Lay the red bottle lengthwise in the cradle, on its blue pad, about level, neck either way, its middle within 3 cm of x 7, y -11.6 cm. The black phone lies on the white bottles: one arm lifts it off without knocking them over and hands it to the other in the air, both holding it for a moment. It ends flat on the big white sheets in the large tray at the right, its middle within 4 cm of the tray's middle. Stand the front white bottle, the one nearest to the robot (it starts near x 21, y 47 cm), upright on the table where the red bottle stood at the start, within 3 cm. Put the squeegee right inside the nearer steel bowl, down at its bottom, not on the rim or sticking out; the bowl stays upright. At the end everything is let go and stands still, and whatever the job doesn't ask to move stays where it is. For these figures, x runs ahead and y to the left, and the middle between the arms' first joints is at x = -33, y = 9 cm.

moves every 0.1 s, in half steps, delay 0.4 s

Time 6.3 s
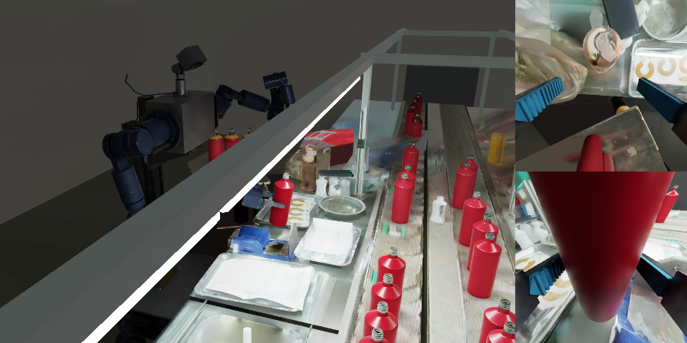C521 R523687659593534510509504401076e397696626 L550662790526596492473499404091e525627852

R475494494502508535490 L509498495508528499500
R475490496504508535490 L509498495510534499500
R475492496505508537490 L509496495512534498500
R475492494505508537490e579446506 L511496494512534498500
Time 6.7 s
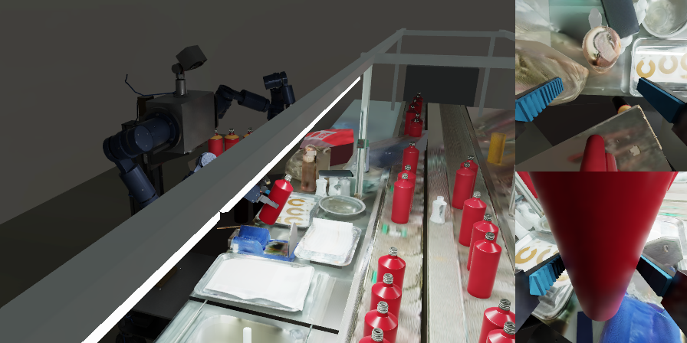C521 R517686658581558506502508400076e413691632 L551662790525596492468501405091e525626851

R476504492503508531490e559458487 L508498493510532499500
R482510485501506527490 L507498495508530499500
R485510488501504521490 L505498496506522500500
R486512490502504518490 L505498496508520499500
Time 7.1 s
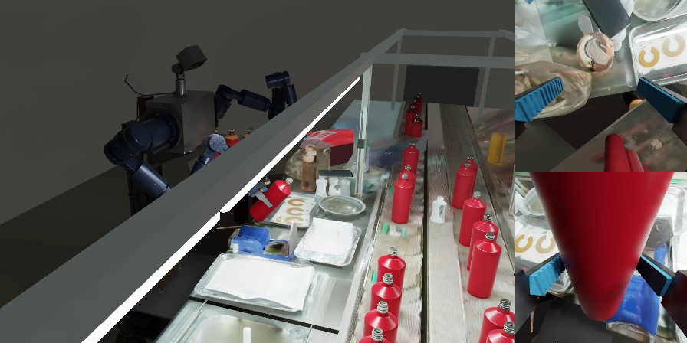C521 R512684657562578504493510401076e429682637 L552661789524597493445508417091e527625849

R485518486503506520490e522482477 L507498495508524499500
R486516486503504520490e523482470 L507496495506522498500
R487516481501504521490 L507498495508522497500
R484518485502506523490 L508498497508524499500
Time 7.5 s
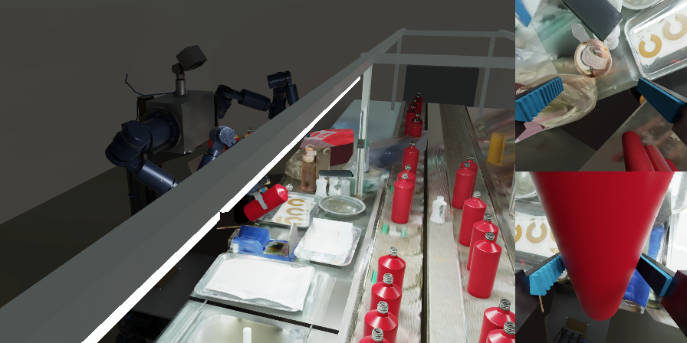C521 R508686654547588502487510401076e438676636 L554661788524597495429513431091e527624847

R485516488501504521490 L505498496506522500500
R485516486503504520490e517482471 L505498496508524499500e505506483
R484518485503506520490e516482462 L507498495508526499500e507508483
R485516482501504521490 L507498495506522500500
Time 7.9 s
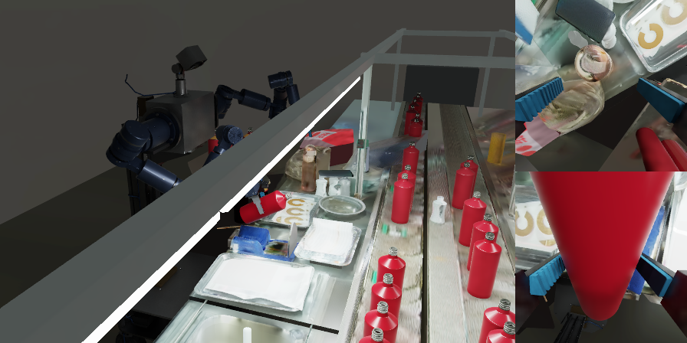C521 R505690651533594502481509402075e442672633 L555660787524597496418518446091e528623846

R485516486501504521490 L507498495508522499500
R485518486501506521490 L507498495508524497500
R485516486503506520490e511484473 L507498495508524497500
R485516486503504520490e513482466 L507498495508522499500
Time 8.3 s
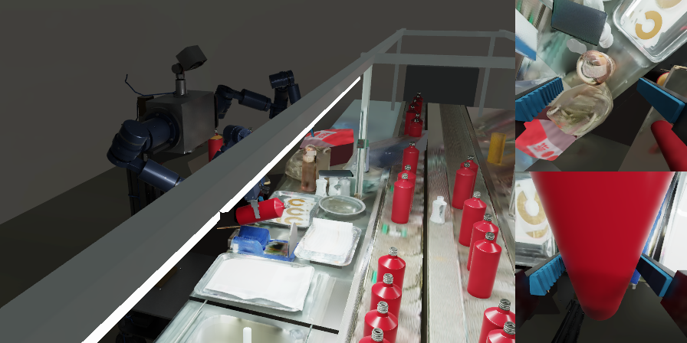C521 R502694648518598503476507403075e446669629 L557660786524597497410521463091e529623843

R485518482502504523490 L507496495508524499500
R486516484501506521490 L505496496506524500500
R485516486502506518490 L507498495508526499500
R485518486502504518490 L509498495510528499500e503506486
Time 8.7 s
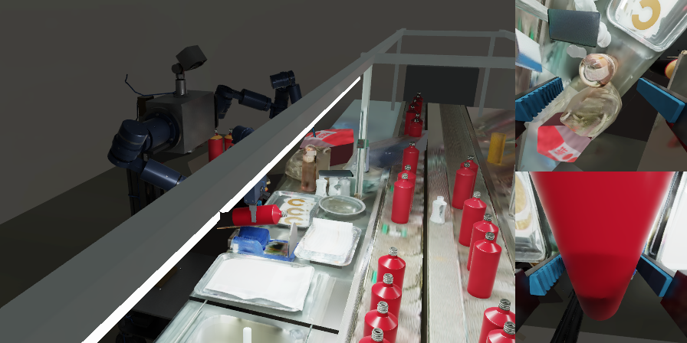C521 R498697646503600504472505404075e448666626 L558660785525597499405524481091e530623842

R488514490501502515490e506486476 L505498496506520498500e503508486
R494518494501502508490e501492474 L505498496506522500500
R495524491500502506490 L509498495510534499500
R495526493 L511498494512536498500
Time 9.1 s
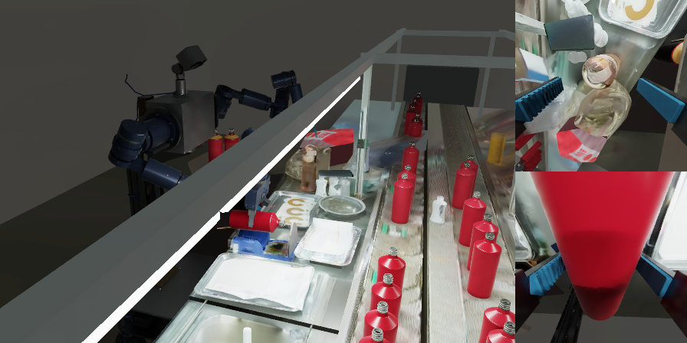C521 R496701643488599506468502405076e450663623 L560659784525597500403525502091e530622840

R497526497 L509498495512534498500
R497522497 L508496493512534498500
R497518499 L510496492512534498500e503506484
R500512500e497500486 L511496494510536499500e503508484
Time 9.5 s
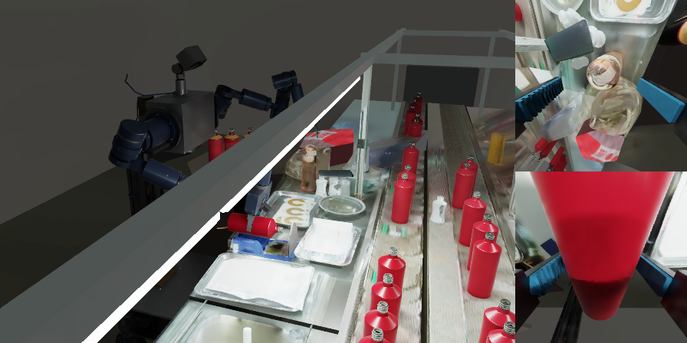C521 R494705641482598506466500406076e450662620 L561659783526597501406525524091e531622838

R500508500e498496484 L511496494510536499500
R499504498500500500517 L511498494512534498500
R497502499501500502517 L508498493512534498500
R497502499501500502508 L508496493510536499500
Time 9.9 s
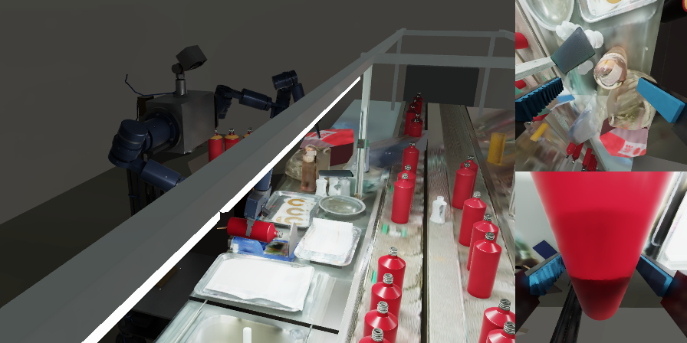C521 R494710641482598507467500406076e449664619 L563658781528596502417524551091e532621836

L511496494510536499500e503508486
R500488500 L509498495510530499500e502514482
R500476500 L506500494508524499500
R500472500 L507498495508522499500
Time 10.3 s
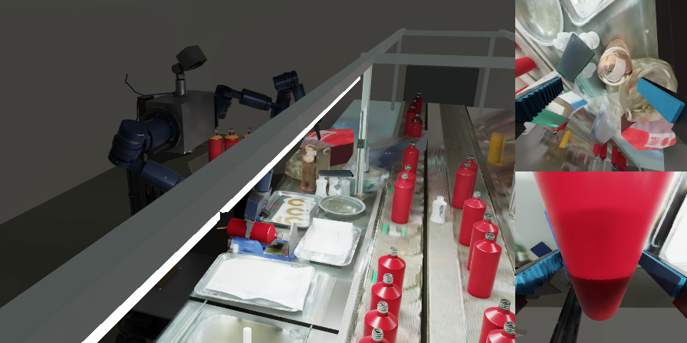C521 R494710640481598507466500406092e449663618 L565658780530595503435518573091e532621834

R500472500e508482487 L506490498508524499500
R498472501e509482484 L505484496508524499500
R499472498 L505482496508522499500e502498487
R503472503500498500500 L505482496506524500500e502500487
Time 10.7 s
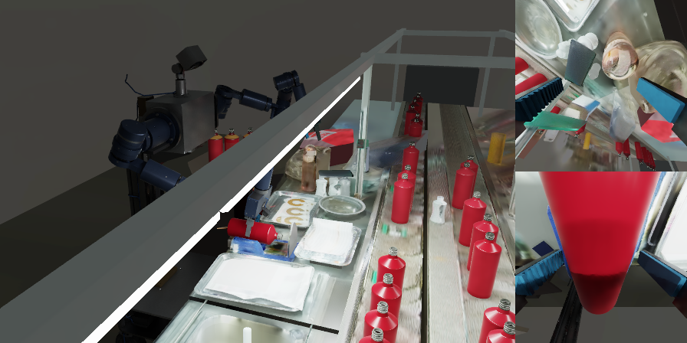C521 R494708640481598506466500406092e450662617 L567657779531595503453513587091e532622833

R505474507500494500500 L505482496506524500500
R505476507500494500500 L505482496508522497500
R508476510501492502500 L507482495508524497500
R511478513501490502500e515468501 L505482496508524499500
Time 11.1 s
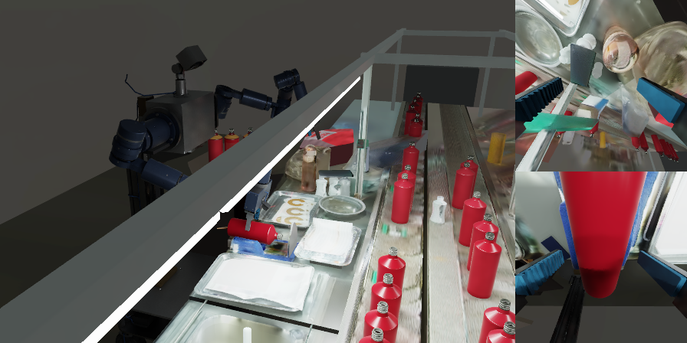C521 R494702640481598506467500406092e452658616 L568654778532595502470508595091e533620831

R512480515500492500500e515468501 L506482498508522499500e502498489
R507490508 L504490499504512499500e500504489
hold
hold
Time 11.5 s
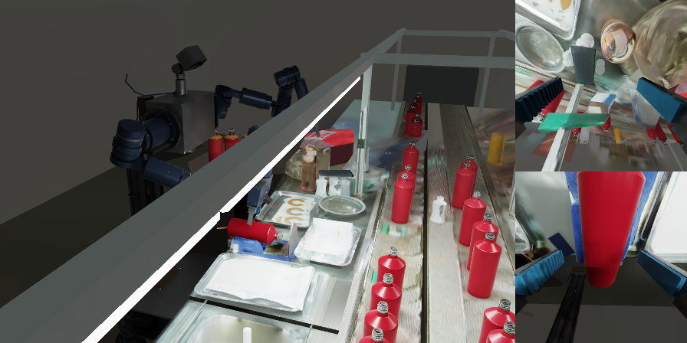C521 R495696642480598506472500404092e454654617 L569650778534594502487502599091e533618830

hold
R506502500499500496500e500500500
R530504502493500486500e500500500
R560506508487500471500e499502503
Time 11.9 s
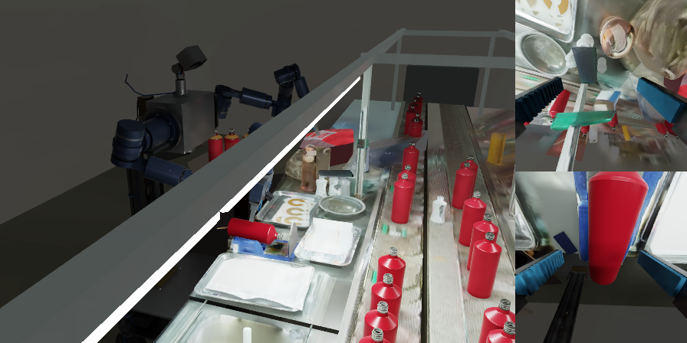C521 R497694643480598505474500403092e456650617 L570648777535594501496500600091e533617829

R587504518486498454500e497506503
R604496531483494442500e494508502
R611482549484488438500e495506504
R611466579488478432500e496508508
R594454613492468431500e494510506
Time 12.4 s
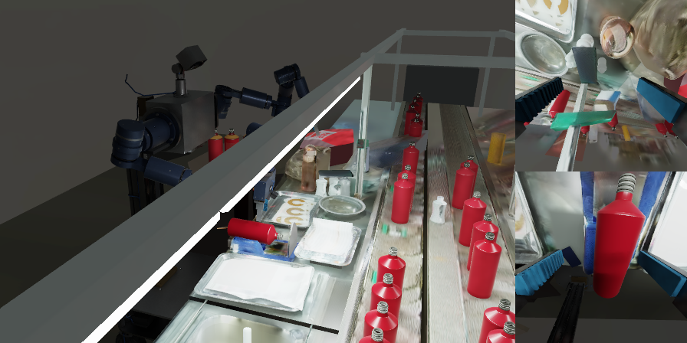C521 R506695645497600499475498403092e456650617 L570648777535594501496500600091e533617829

R564450643498460435500e494510506
R529450664502452442500e494512508
R494454672504448452500e494512508
R464464666507450461500e495510510
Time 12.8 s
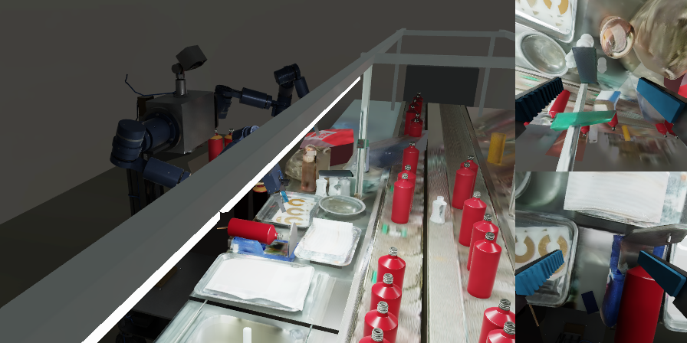C521 R529689660545589493486499401092e455652619 L570648777535594501496500600091e533617829

R448476644509456471500e496510506
R447486608506466481500e496506506
R465492563502480489500e498504505
R487498522501494496500e499502503
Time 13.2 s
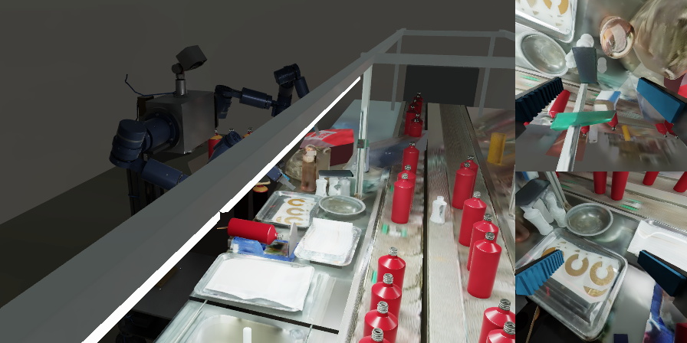C521 R533679694575564517521500402092e454654620 L570648777535594501496500600091e533617829

R497500503
hold
hold
hold
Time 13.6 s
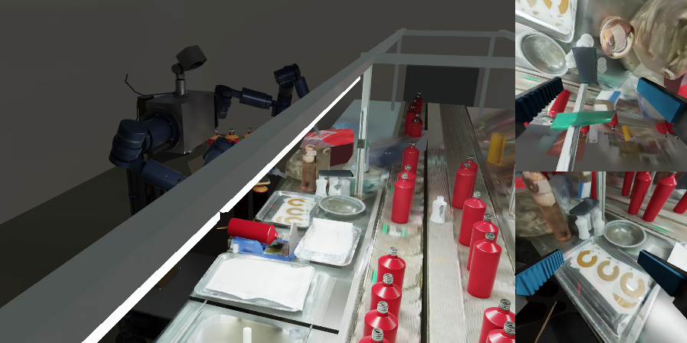C521 R524676713577553535541500409092e453656621 L570648777535594501496500600091e533617829

L510508492e501506496
L539532471494498500500e502522487
L572564453490496497500e502542476
L599592450493496492500e501558468
L612612456497496491500e497566463
L611620471502498489500e493568462
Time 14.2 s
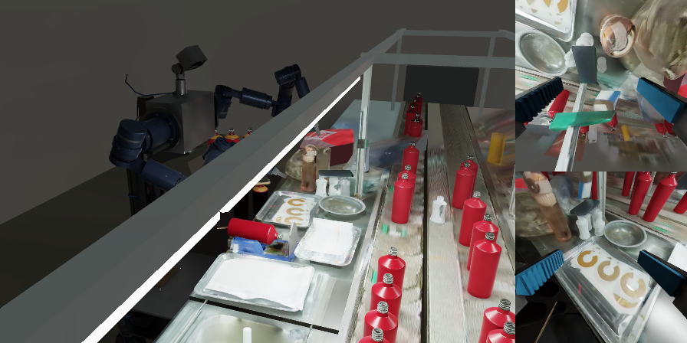C521 R524676714577553535541500409092e453656621 L572650776535594501495501600092e533619828

L596616485508502487500e490564467
L571596496510504488500e489552476
L540560500507504491500e493532486
L515524499e496514495
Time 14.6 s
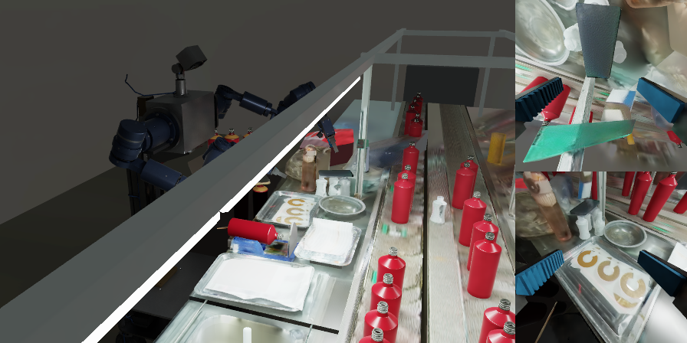C521 R524676714577553535541500409092e453656621 L594669766540592498492505600092e533630822

L502506499
hold
hold
hold
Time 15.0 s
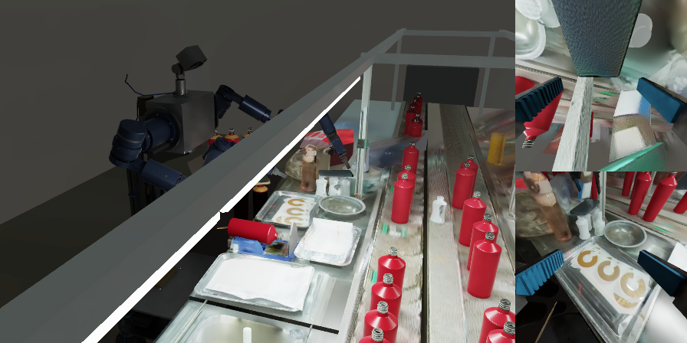C521 R524676714577553535541500409092e453656621 L606686765547588502495501600092e531639817

hold
L499508498
L497518499
L497522497
L497522497
L497522499
L497524499
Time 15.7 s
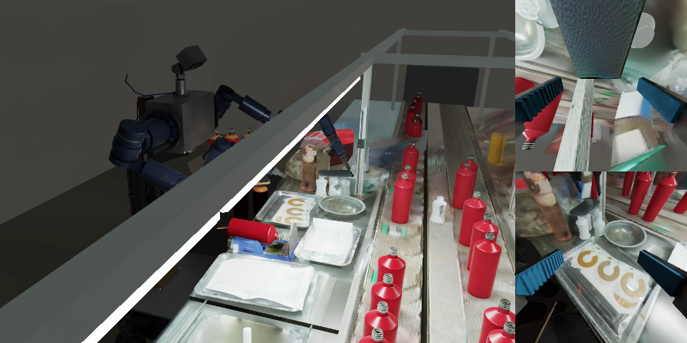C521 R524676714577553535541500409092e453656621 L606687765547588502495500600092e531640817

L499524498
L500522500
L501520502
L500518500
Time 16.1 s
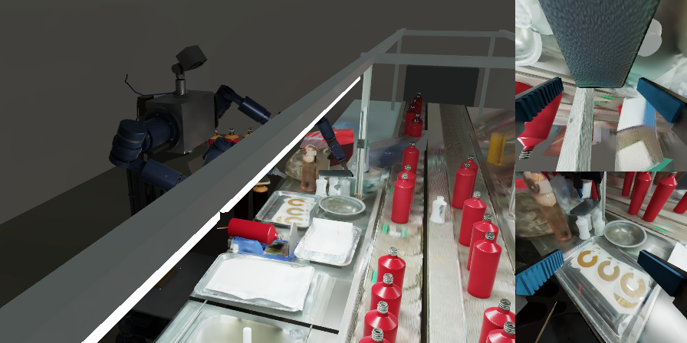C521 R524676714577553535541500409092e453656621 L606692765547588502495500600092e530643817

L498512501e495514493
L498508501e495512493
L499504498501498502469
L500500500501500502469
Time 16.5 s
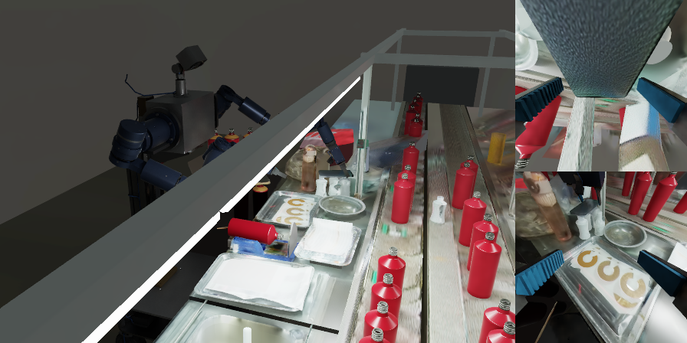C521 R524676714577553535541500409092e453656621 L606696764547588502495500600092e530645817

L500500500500500500484
L500500500500500500484
L500500500500500500484
L500488500
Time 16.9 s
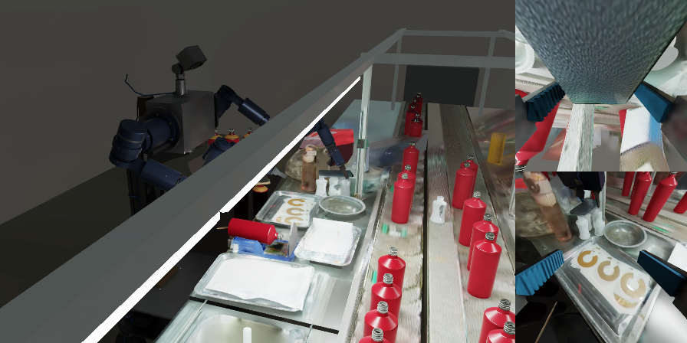C521 R524676714577553535541500409092e453656621 L606699764547588502495500600077e529647816

L500478500
L497476497
L494476496
L492476494
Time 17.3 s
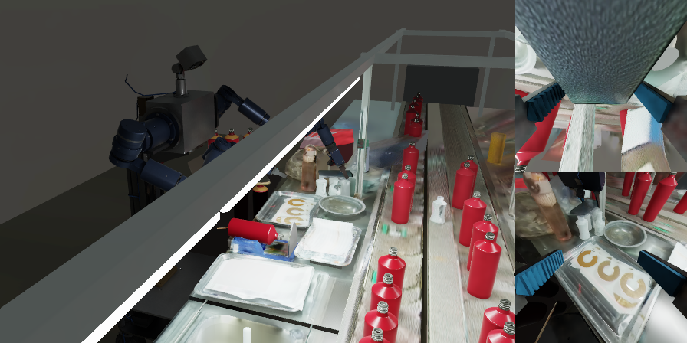C521 R524676714577553535541500409092e453656621 L605698764547588502495500600077e529647816

L489478493
L488478491
L488478491
L488480491
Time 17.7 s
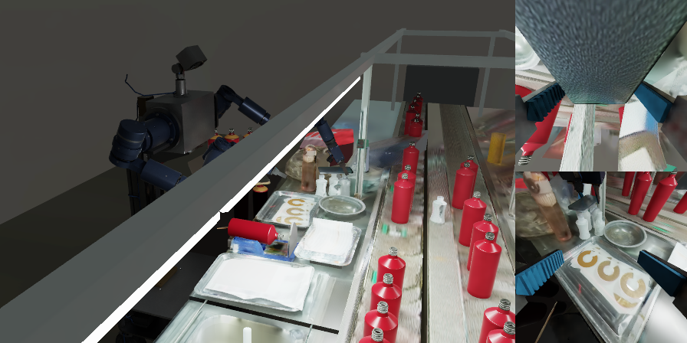C521 R524676714577553535541500409092e453656621 L605693764547588503495500600077e530645816

L487478492
L492488494
hold
hold
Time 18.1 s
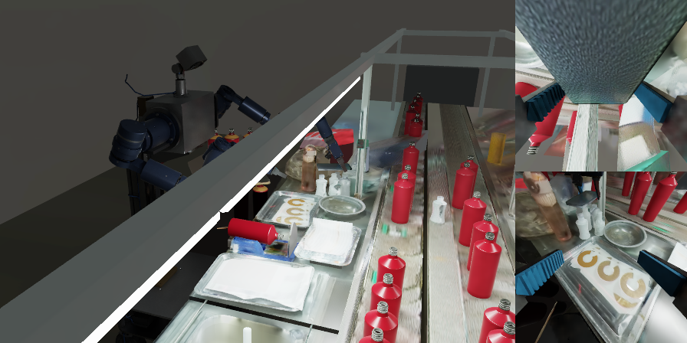C521 R524676714577553535541500409092e453656621 L602689762547588503495500600077e530643815

hold
hold
L490504491500498500490e499504490
L461518461501492504490e491516458
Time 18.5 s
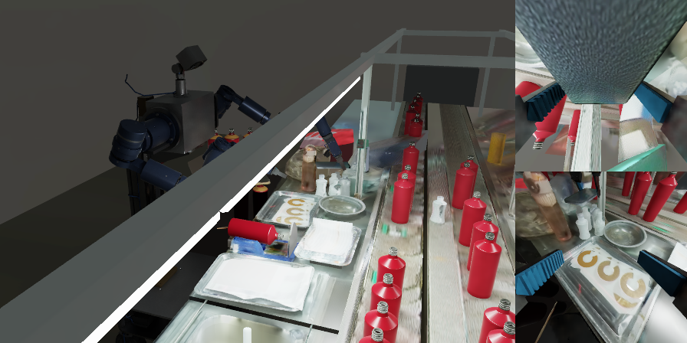C521 R524676714577553535541500409092e453656621 L601687761547588502495500600077e530643813

L421530428505486507490e482528419
L388528402505480507490e468536388
L366516393503476503490e453534375
L353500391504474499490e440530369
L354482401501474496490e431520374
L367468420498478494490e430510393
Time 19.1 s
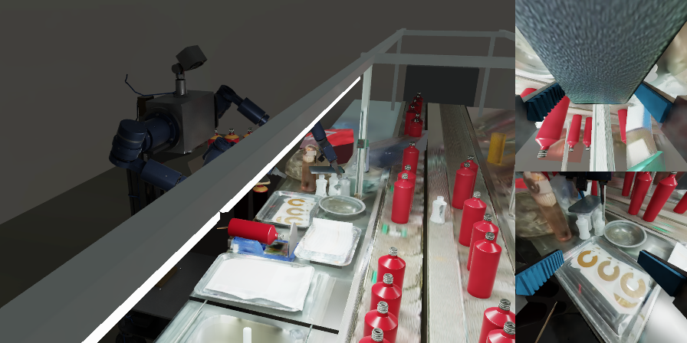C521 R524676714577553535541500409092e453656621 L589690751544590508486498599077e527646802

L395466444498482494490e441502417
L437476467499488496490e463498451
L476490485e485498482
L495498498
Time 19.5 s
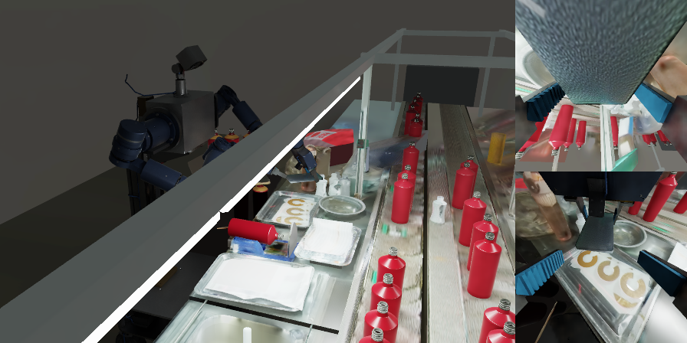C521 R524676714577553535541500409092e453656621 L560689730542589518466498594077e516652777

hold
hold
hold
L491494499
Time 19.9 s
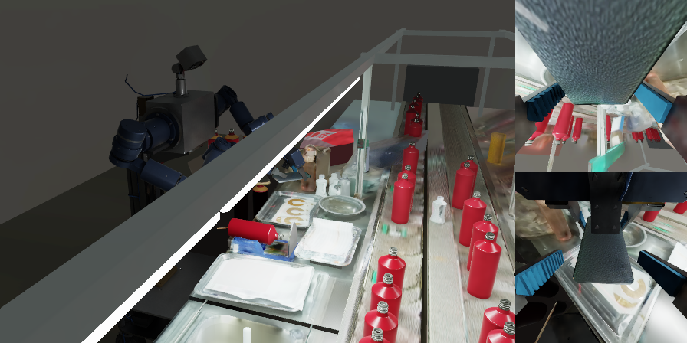C521 R524676714577553535541500409092e453656621 L548685723543588520459500591077e508652767

L482488498498498501490
L480484497
L482482496
L491482499
L497482499
L500488500
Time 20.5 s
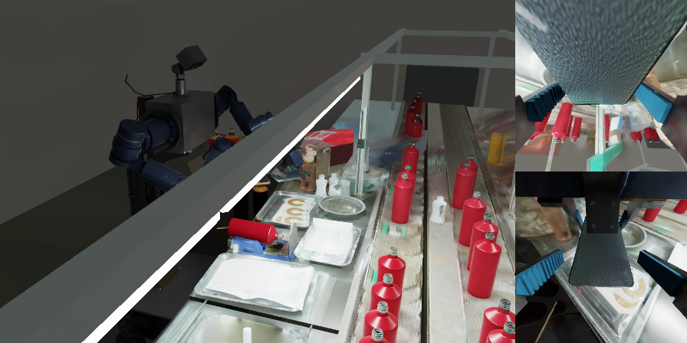C521 R524676714577553535541500409092e453656621 L546684724543588520458500591077e508652766

L500492500e512484504
Le512486504
hold
hold
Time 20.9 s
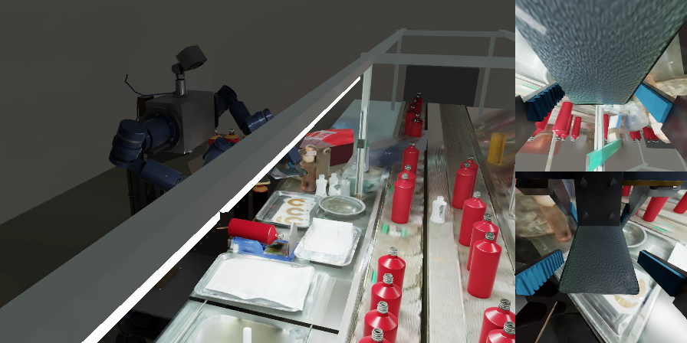C521 R524676714577553535541500409092e453656621 L544680723543588520458500591077e507650764

hold
R500500500500500500470
R500500500500500500470
R500500500500500500484
